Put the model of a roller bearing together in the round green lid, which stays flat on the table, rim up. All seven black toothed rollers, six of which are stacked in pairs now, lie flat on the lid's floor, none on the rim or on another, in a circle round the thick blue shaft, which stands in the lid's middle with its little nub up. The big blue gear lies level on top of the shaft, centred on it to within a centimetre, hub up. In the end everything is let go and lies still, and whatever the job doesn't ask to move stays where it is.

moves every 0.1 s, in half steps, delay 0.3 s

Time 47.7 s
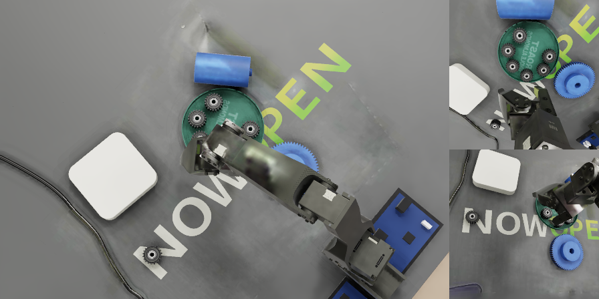C580 R498675272498600501400498496040

R461502455504404502500
R458500452505404506500
R458500452505406506500
R466500461505426506500
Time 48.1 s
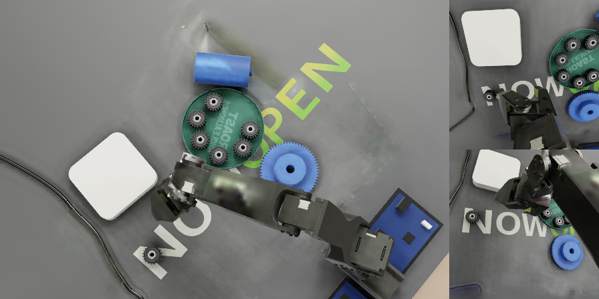C580 R489676263494600502429497430040

R472500468504444505500
R483498480503464503500
R489496488501482504500
R496498493501490502500
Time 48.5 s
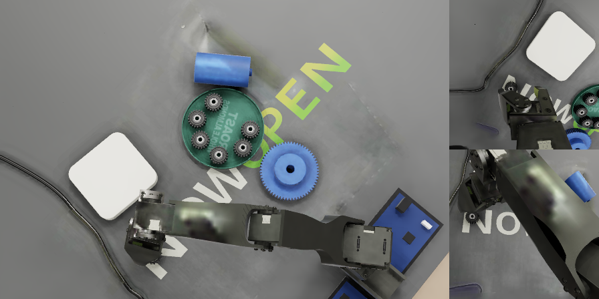C580 R482677255491600501483499402040

R499500493500494500500
R500500494
R500500494
R500500494
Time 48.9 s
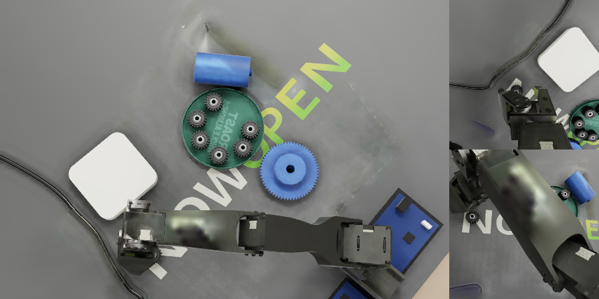C580 R480676253490599501494500400040

R500498494
hold
hold
hold
R511500491501494492495
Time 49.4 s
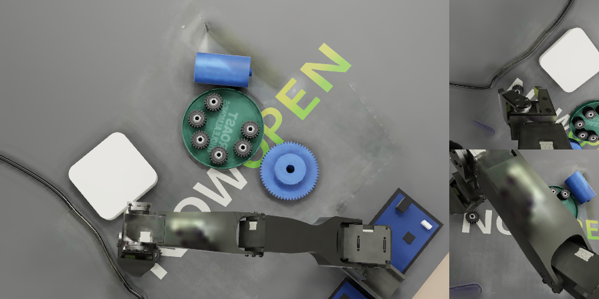C580 R480676253490599501495500400040

R522500483500490484495
R518508484499492487490
R511516488501494492490
R506518495500496494490
R504518499500500494490
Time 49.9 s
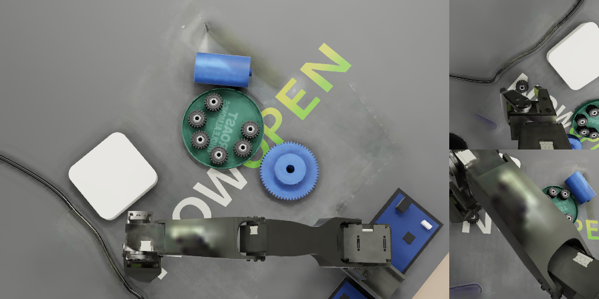C580 R482677250497600500500500400036

R502510499500500497490
R502504496500498500490
R502500496500498500490
R502498499500500500490
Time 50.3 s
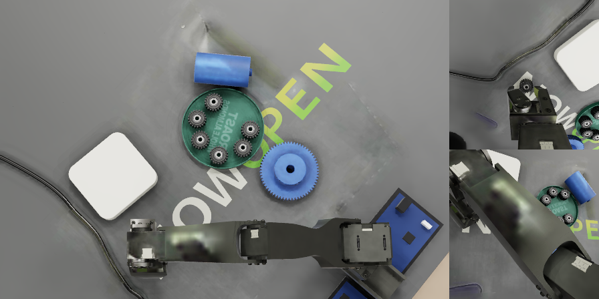C580 R483679249500600500503500400024

R500482500500500500491
R500466500500500503495
R496474501500500506495
R496490501500500506495
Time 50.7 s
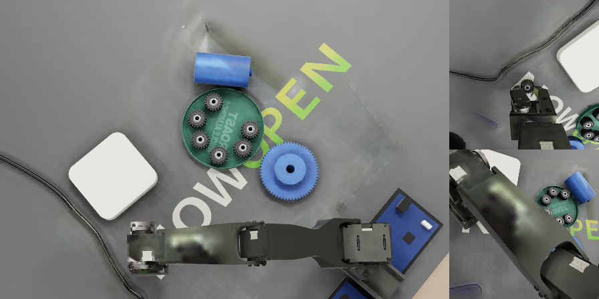C580 R484680249502600500504500400019

R497498500500502503505
hold
hold
R509492519500512500490
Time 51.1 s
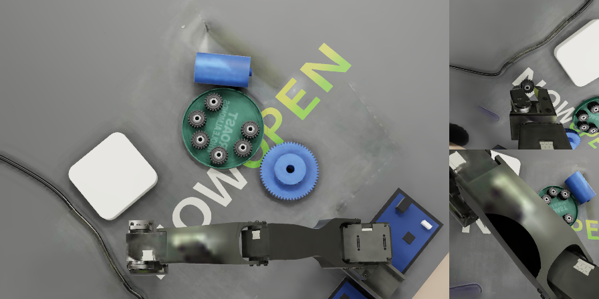C580 R484676249501600500504500400019

R517486538500524500490
R535474568500546500490
R552464584499562496490
R552466590499570498490
R550472591500572500490
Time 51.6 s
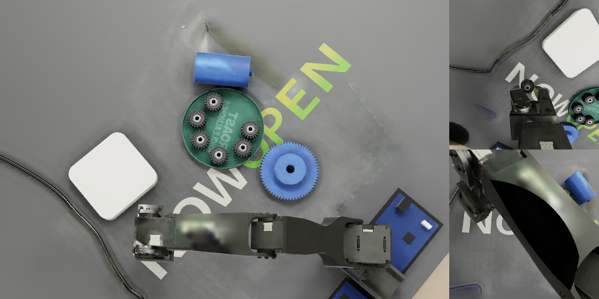C580 R486674254500600500493500400019

R552486593500576500490
R551498596501578502490
R539530572499558498490
R526558551500536500490
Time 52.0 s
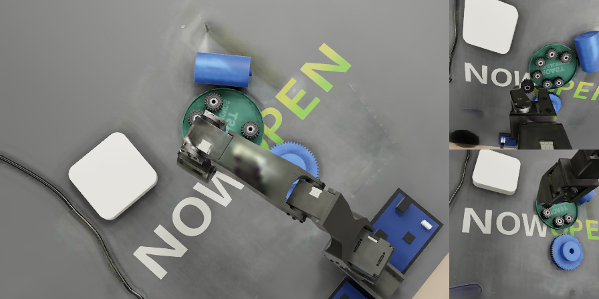C580 R497667274501600499443500418019

R514552525499518498490
R507536505497506497490
R503522500
R503518497
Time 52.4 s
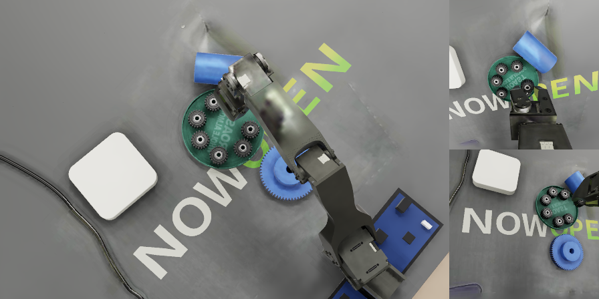C580 R504674288500600501418500443019

R502512499
R503508500
R501506502
hold
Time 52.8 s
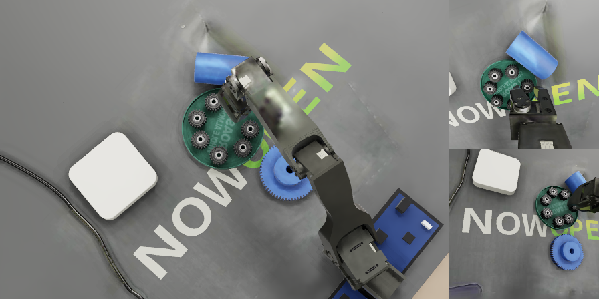C580 R505678288500600501417500444019

hold
hold
hold
hold
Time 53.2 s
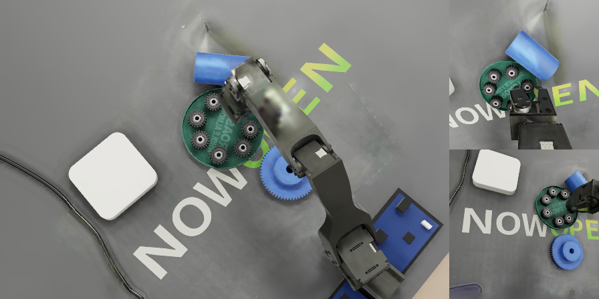C580 R505679288500600500417500444019

hold
R503494503501504502540
R504488505501504502540
R504472505501498502540
R502458506504492502525
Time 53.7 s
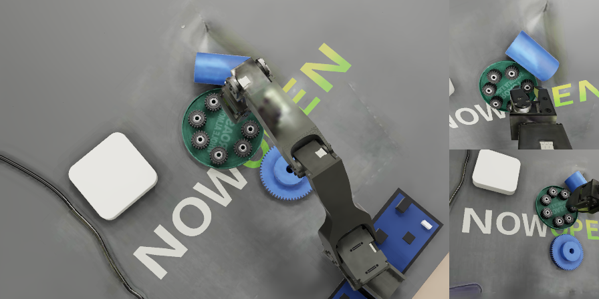C580 R505679289500600500417500444021

R497456521518460508511
R495462534528430510500
R493478541536422508500
R491492545544420504500
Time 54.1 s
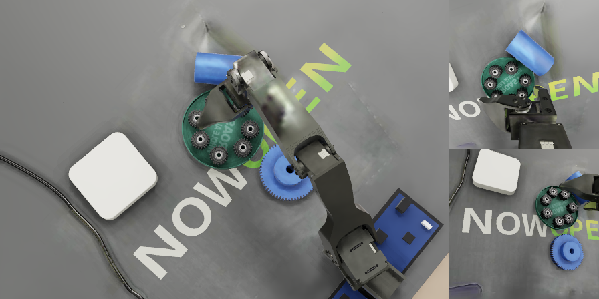C580 R505674289499600501422500438062

R495498536534438500500
R497500527526454496500
R497500518519472497500
R501500510510488499500
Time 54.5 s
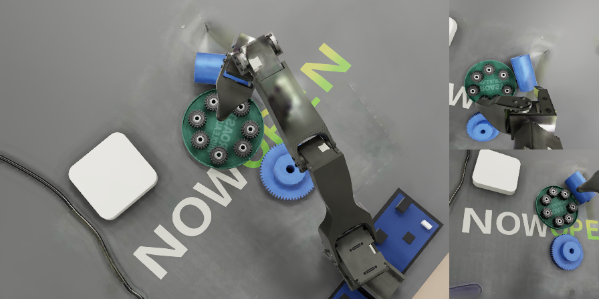C580 R503670297486596524470519406064

R502500506506494500500
hold
hold
hold
